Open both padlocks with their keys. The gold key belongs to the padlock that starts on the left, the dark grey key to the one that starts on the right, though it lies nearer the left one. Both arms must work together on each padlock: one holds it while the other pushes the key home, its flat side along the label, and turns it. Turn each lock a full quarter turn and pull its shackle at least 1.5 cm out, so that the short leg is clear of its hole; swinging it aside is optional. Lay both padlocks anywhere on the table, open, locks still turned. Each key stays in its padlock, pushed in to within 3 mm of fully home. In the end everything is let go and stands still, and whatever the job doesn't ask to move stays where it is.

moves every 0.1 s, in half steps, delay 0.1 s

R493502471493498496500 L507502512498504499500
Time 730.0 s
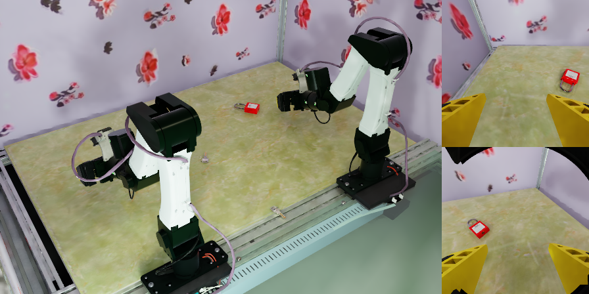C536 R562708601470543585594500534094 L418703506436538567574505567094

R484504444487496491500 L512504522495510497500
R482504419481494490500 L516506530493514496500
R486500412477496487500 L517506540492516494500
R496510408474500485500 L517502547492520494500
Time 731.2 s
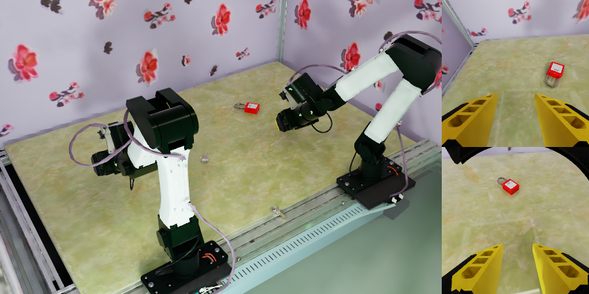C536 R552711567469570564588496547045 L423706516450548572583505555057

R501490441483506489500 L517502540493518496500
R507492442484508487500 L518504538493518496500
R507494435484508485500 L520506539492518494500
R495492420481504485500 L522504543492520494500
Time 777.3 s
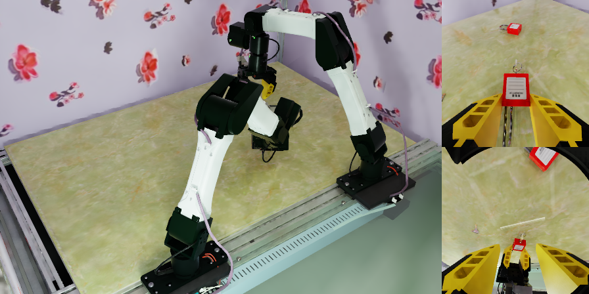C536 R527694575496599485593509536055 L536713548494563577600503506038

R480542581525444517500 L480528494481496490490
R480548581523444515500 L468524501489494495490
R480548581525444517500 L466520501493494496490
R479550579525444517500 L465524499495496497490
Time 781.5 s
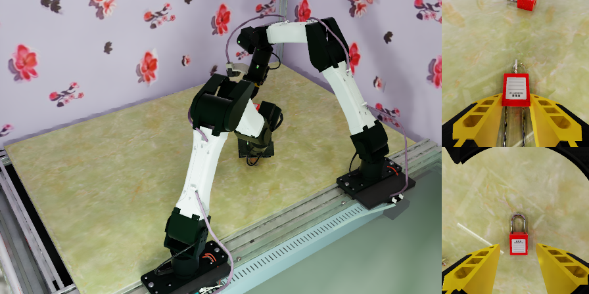C536 R524713609476597507529501596055 L526723548497571570600497507038

L499502502500500500513
L497504501
L498504499
L498504499
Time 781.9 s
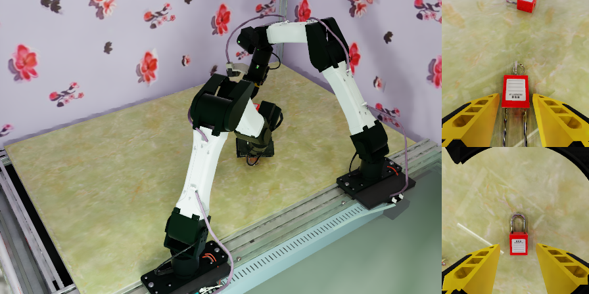C536 R524713609476597507529501596055 L526722548497571571600497507052

L504488491
L507472483
L508446467
L508418452
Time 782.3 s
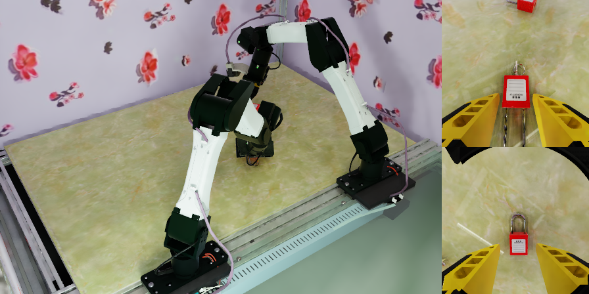C536 R524713609476597507529501596055 L526722548497571570600497507052

L506420458
L507436471
L501472477
L497492476495498504500
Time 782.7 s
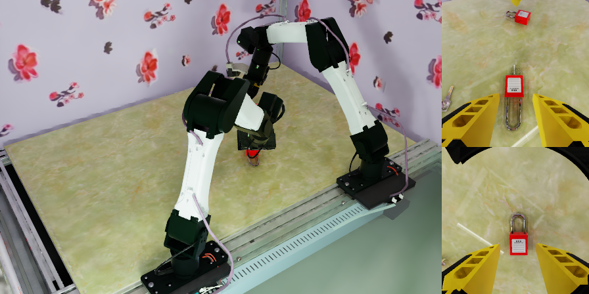C536 R524713609476597507529501596055 L527713545498570572600496506052

L499490480
L499488483
L500484486
L500482493
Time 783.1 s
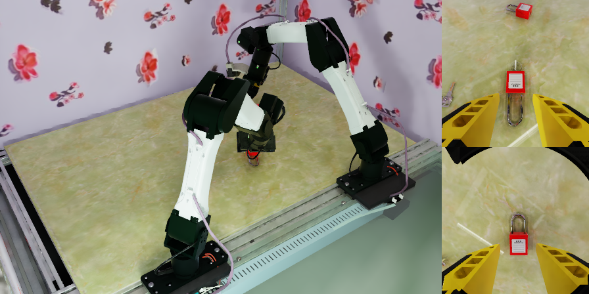C536 R524713609476597507529501596055 L526714543497572570600498506052

L499484497
L499492502
hold
hold
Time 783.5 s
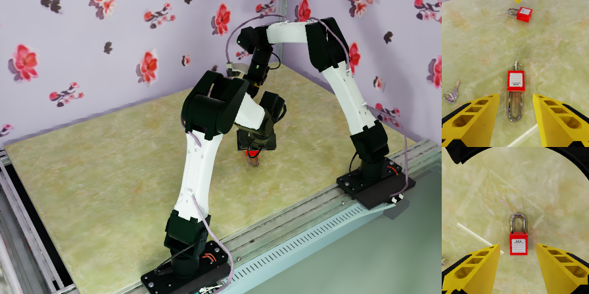C536 R524713609476597507529501596055 L526712542497571570600498507052

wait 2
L472502496
L443502489500504500500
L420502483503506499500
L412494492505510496500
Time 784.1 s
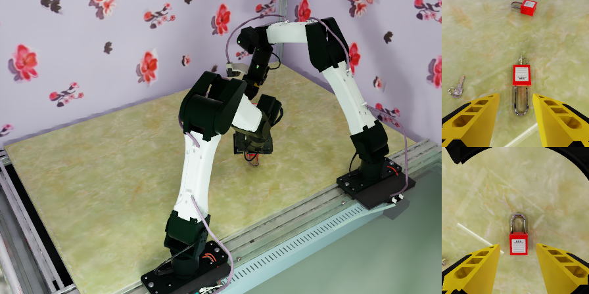C536 R524713609476597507529501596055 L521714538495573568600500508052

L420488498509514494500
L455486506510516492500
L459486504512518493493
L457488503512520493493
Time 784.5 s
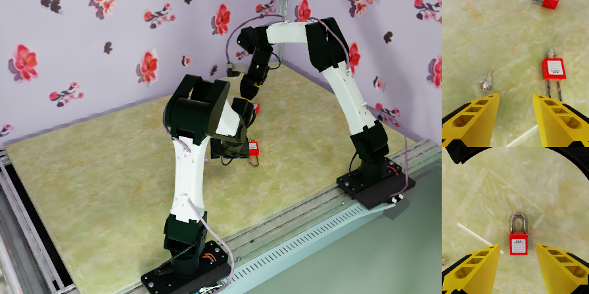C536 R524713609476597507529501596055 L506715535495574568600500508050

L446490498509518494500
L450486503511516495500
L467484507511518495500
L478486507511518495500
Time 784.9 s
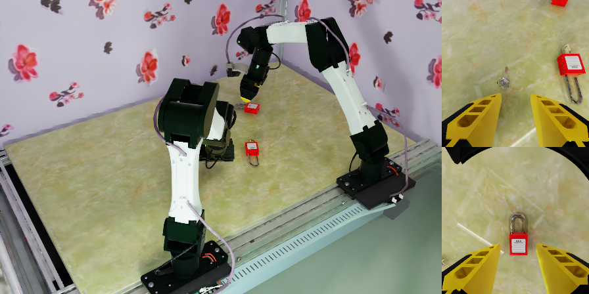C536 R524713609476597507529500596055 L496715532496573568600500505045

L483488508511516495500
L486488510511514495500
L488488511511512495500
L490486512511512495500
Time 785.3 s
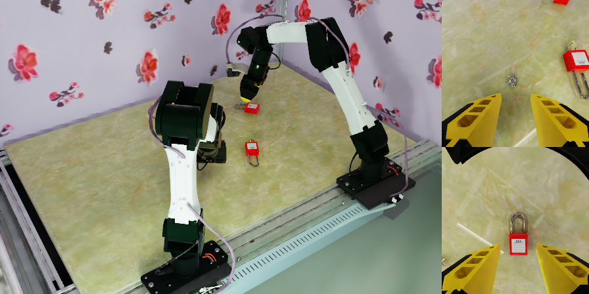C536 R524713609476597507530500596055 L492715531499573568600500502045

L491486511511512495500
L489486509511512495500
L491486511511510495500
L497486512511510495500
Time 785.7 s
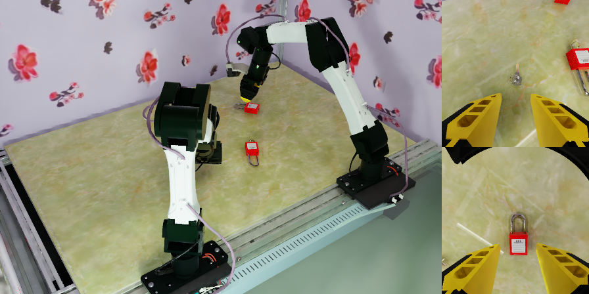C536 R524713609476597507530500596055 L489715530500573568600500501045

L503486514511510495500
L505486515509508497500
L503486514509508497500
L502486516509508497500
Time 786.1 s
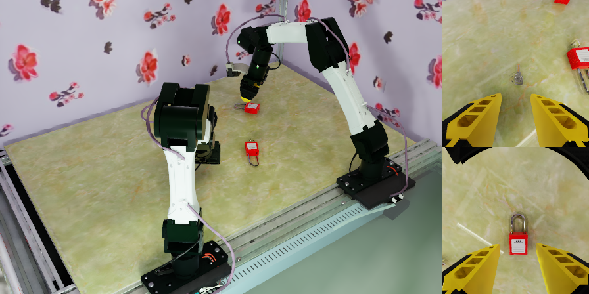C536 R524713609476597507530500596055 L489715530501573569600499499045

L501488513508506496500
L503492509505504496500
L504494505
hold
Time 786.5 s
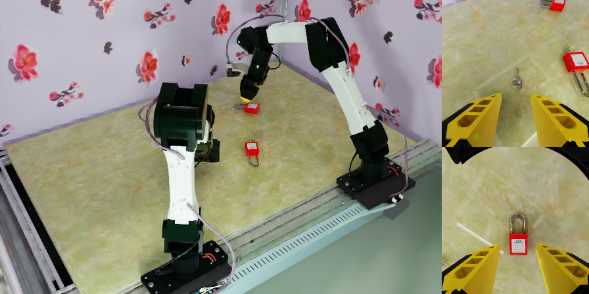C536 R524713609476597507530500596055 L489714531504570571600498497045

hold
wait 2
R501506498 L503506507500496500500
R503514499 L510510514501492503500
R503530499500502500500 L510524521501492503500
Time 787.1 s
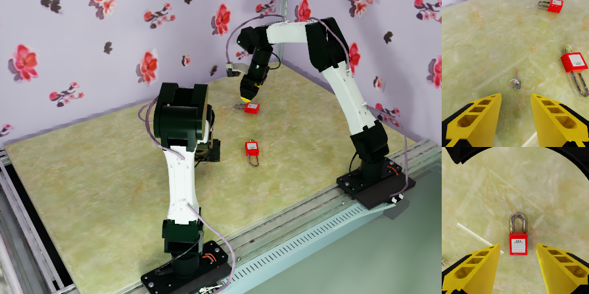C536 R524713609476597507530500596055 L489713532505570571600497496045

R501542498 L508536524499492502500
R500546500 L505540525497492501500
R494542501 L503532524499492502500
R491540503 L504520527502492501500
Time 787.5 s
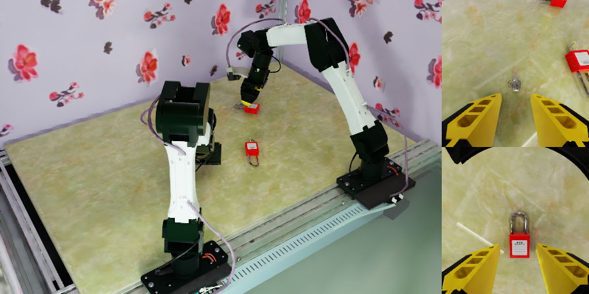C536 R525716608476597507530501596055 L490718533504571570600497497045

R491542499 L504518527503494502500
R491544496 L505518525502494501500
R492542494 L505520522
R492538494 L505520522
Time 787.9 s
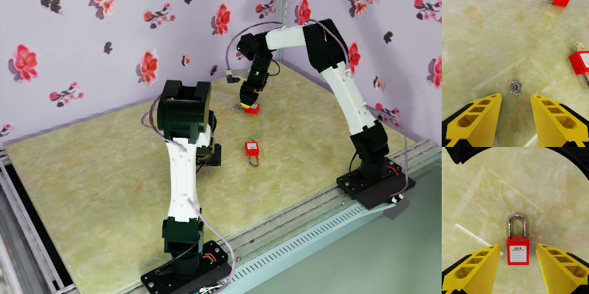C536 R524719609476597508530500596055 L490720535504570571600497498045

R492538494 L505520522
R494534494 L505518518
R494530494 L505514515
R497526493 L504512512
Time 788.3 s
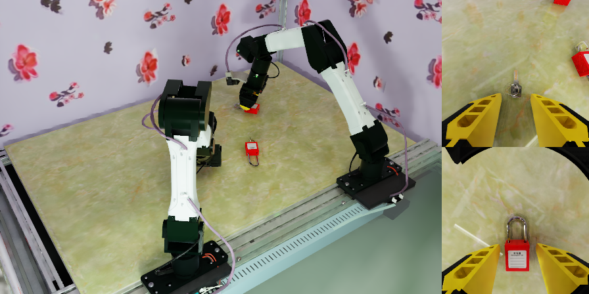C536 R524721610476597508530500596055 L490721536504570572600497498045

R497524493 L504512512
R497524493 L504514512
R496524492 L502514511499494502500
R497520493 L503512507
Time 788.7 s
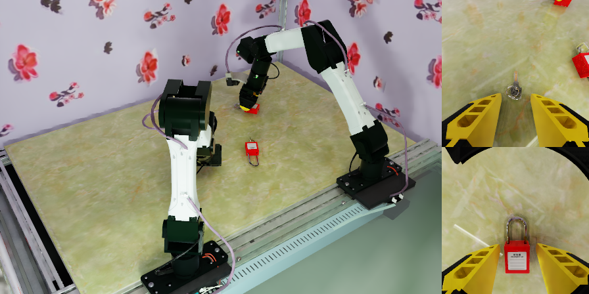C536 R524722610476597508530500595055 L490721537503570572600497498045

R498512496 L502506504
R495504497
R495498497
R497498498
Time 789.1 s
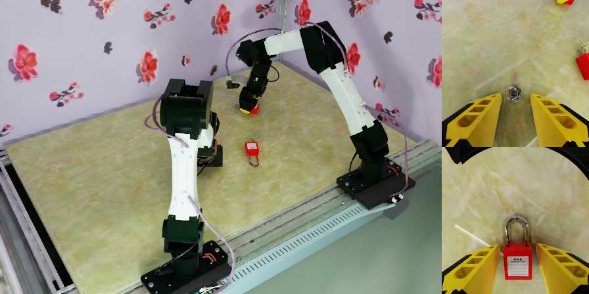C536 R524724610476597508531500595055 L491722537501570572600498500045

R498500496
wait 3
R503498499 L499506497
R503496499 L499512497
R502496501 L501516496
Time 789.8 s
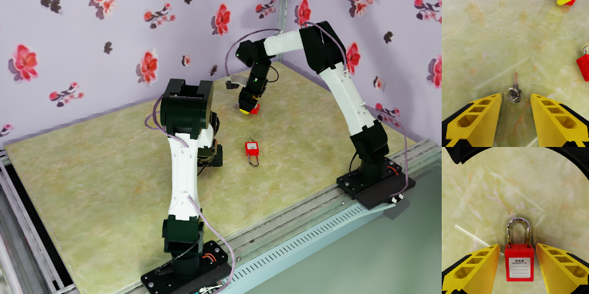C536 R524725609476597507531500595055 L490723538501570572600498501045

R502496501 L499514494
R502496501 L499508494
R502494501 L500504493
R502496501 L498504492
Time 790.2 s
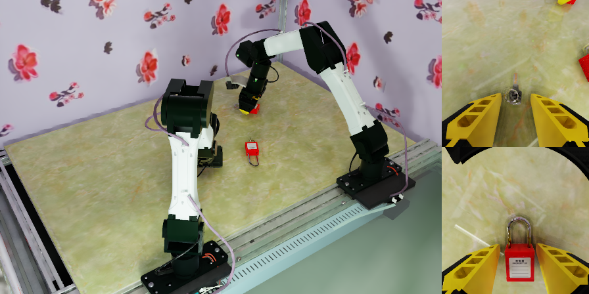C536 R524725609476597507531500595055 L490724538501569572600498501045

R502496501500498500460 L498506492497502501469
R502496501500498500460 L498506492497502501469
R502496501500498500464 L498506492497502501484
R502496501500498500463 L498508489
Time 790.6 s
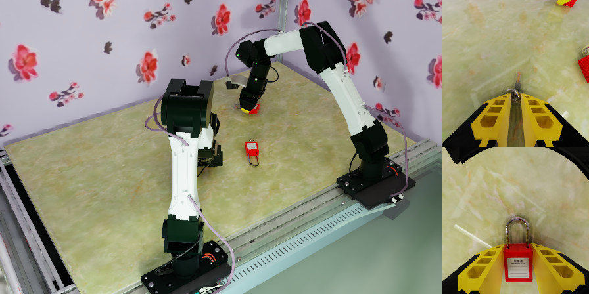C536 R524725609476597507531500595038 L490723538501569573600498501015

R502496501500498500463 L498508489
R502496501 L499508490
R500496500 L499508490
R500496500 L499508490
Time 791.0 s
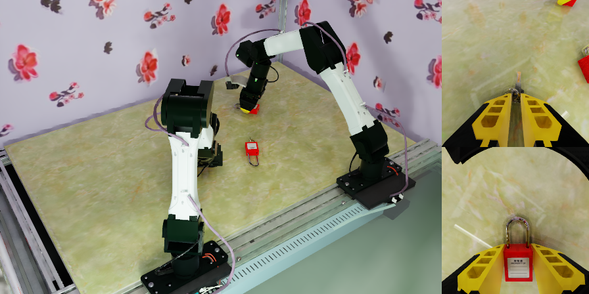C536 R524725609476597507531500595038 L490723538501569573600498501014

R499496502 L499508490
R499496502 L500508488
R498494503 L499508490
R498496503 L499506490
R498496503 L499506490
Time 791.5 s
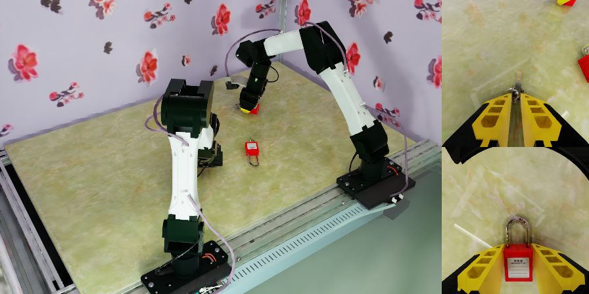C536 R524725609476597507530500595038 L490723538501569573600498500014

R498496503 L501506491
R496496502 L501506491
R496496502 L499506490
L499506490
L500506493
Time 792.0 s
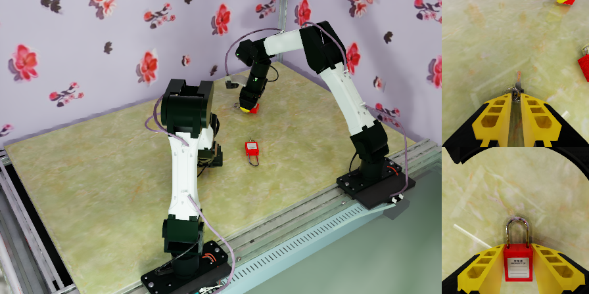C536 R523724609476597508530500595038 L490723538501569573600498500014

L502506494
L501506496
L501506496
L499504497
L501504498
L499504497
L499504497
L501504498
L501504498
L501504498
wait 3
L499498497
L499494497
L501492498
L500490500
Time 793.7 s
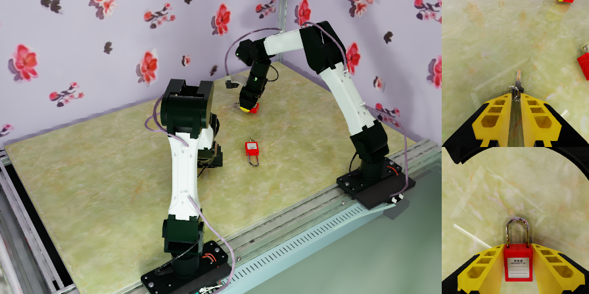C536 R523724609476597508530500595038 L490723537501569572600498500014

L499488504502500501526
L498486511504498501526
L500484512507498500514
L500484514507498500500
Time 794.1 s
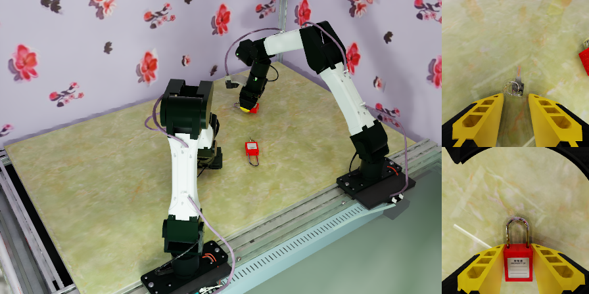C536 R523724609476597508530500595038 L490724536501572570600498500039

L500484514507498500500
L498484513507498500500
L498490513507498500500
L498498513507498500500
L500502512
L500506512
L500506512
L500506512
L500506512
L500506512
L499506509
L499506504
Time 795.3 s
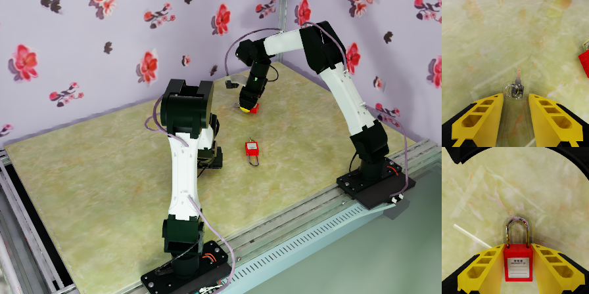C536 R523724609476597508530500595038 L491724537502570571600498500039

L498506499
L499506497
L499506497
L498506496
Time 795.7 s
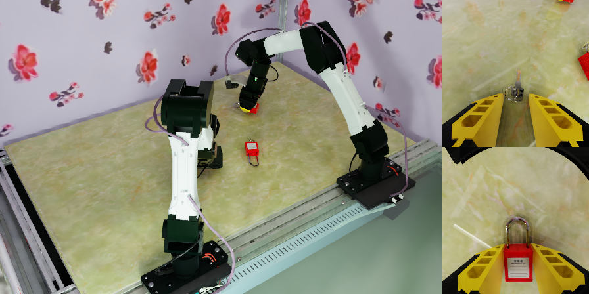C536 R523724609476597508530500595038 L491724538502569572600498500039

L498506496
L499506494
L499506494
L499506494
L499506494
L499500494
L497492493
L498490492
L498488489
L499492490
L498496492
L498500492
L499504490
L498506489
L498506489
L498506489
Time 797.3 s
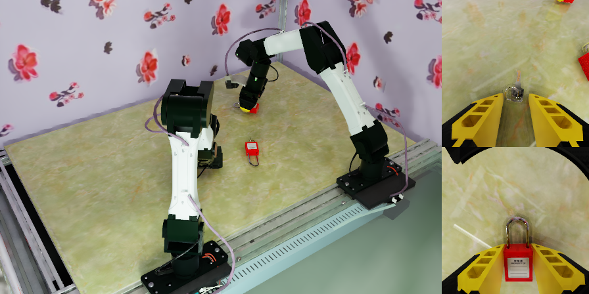C536 R523724609476597508530500595038 L491724538502569573600498500039

L498506489
L498506489
L499506490
L499506490
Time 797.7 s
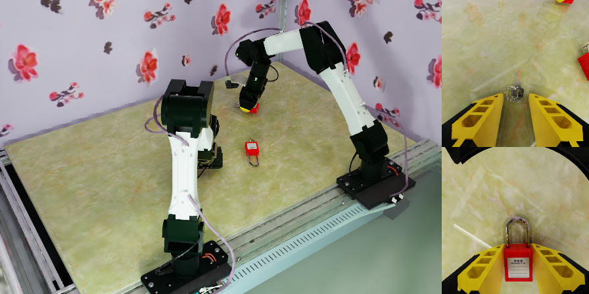C536 R523724609476597508530500595038 L491724538502568573600498500039

L500502493
L500504493
L500504493
L500502493
L500504493
L500504493
L499504494
L499504494
L499502494
L499502494
L501502496
L499502497
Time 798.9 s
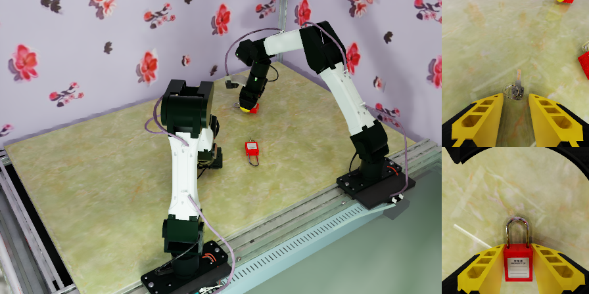C536 R523724609476597508530500595038 L490724537501568573600498500039

hold
L501504498
L500506500
L500506500
L500506500
L500506500497500501474
L500506500497500501474
L500506500498500499486
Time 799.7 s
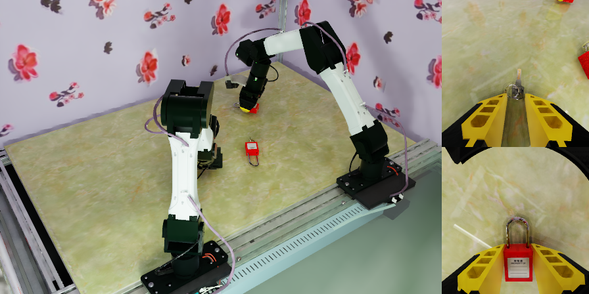C536 R523724609476597508530500595038 L490724537501569573600498500021

L500506500
L500506500
L500506500
L500506500
L500506500
L500506500
L500506500
L500506500
L500506500
L500506500
L500506500
L500506500
L500506500
L500506500
L500506500
L500506500
L500498500498500499524
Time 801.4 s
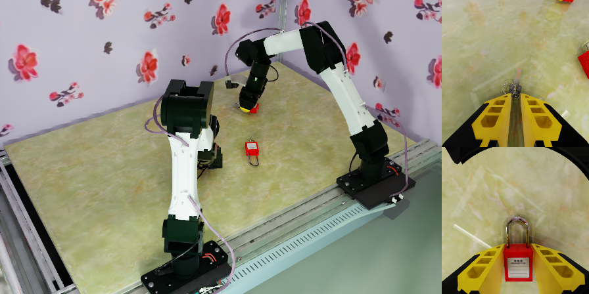C536 R523724609476597508530500595038 L490724537501569573600498500014

L500492500498500499524
L498488503498500499513
L494486508
L495490511
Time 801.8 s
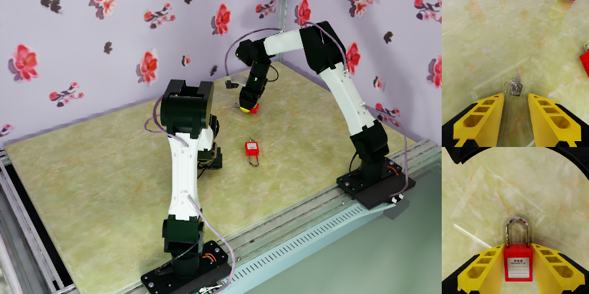C536 R523724609476597508530500595038 L490724536500570572600498501038

L496492514
L497498515
L497504515
L497506515
L497506515
L497506515
L497506515
L497506515
L497506515
L497506515
L497504515
L497506515
L497506515
L497506515
L497506515
L497506515
L497506515
L497506515
L497506515
L497506515
L497506515
L497504515
L497506515
L497502515
L496500517
L496500517
L496500517
L496500517
L496500517
L496500517
L496500517
L496500517
L496500517
L496500517
L496500517
L496500517
L496500517
L496500517
L496500517
L496500517
L496500517
L496500517
L496500517
L496500517
L496492517
L497486515
L497486515
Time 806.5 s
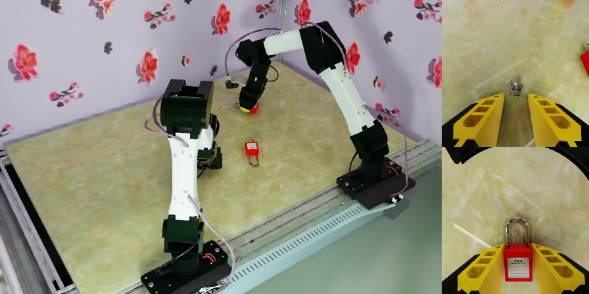C536 R523724609476597508530500595038 L490724536500570571600498502038

L496488517
L496488517506504499500
L496488517506502499500
L496488517506502499500
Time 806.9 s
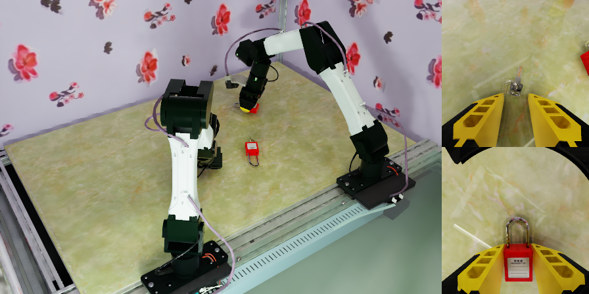C536 R523724609476597508530500595038 L490724536500571571600498502038

L496488517506502499500
L496488517506504499500
L496488517506504499500
L496488517506504499500
L496488517506502499500
L496488517506502499500
L496488517506502499500
L496488517506504499500
L496488517506502499500
L496488517506502499500
L496488517506502499500
L496488517506502499500
L496488517506502499500
L496488517506502499500
L496476524506502499500
L495462533506502499500
L495458537507502500500
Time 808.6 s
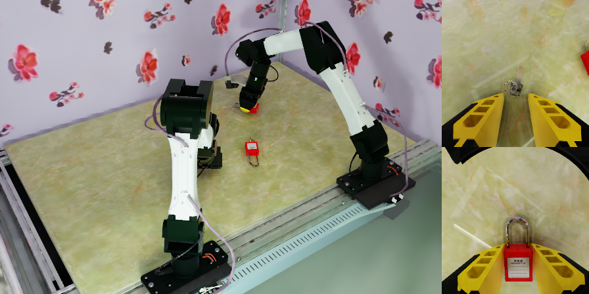C536 R523724609476597508530500595038 L490724536501572569600498501038

L495454540510502499500
L496460536514502500500
L496466531517502499500
L497474527520502499500
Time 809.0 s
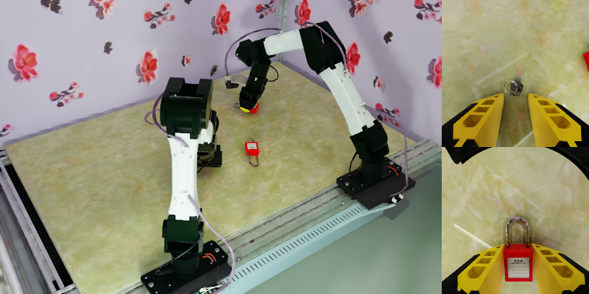C536 R523724609476597508530500595038 L490724536501575566600498501038

L496482524520502499500
L497488519517502499500
L497488519516502498500
L497492519516502498500
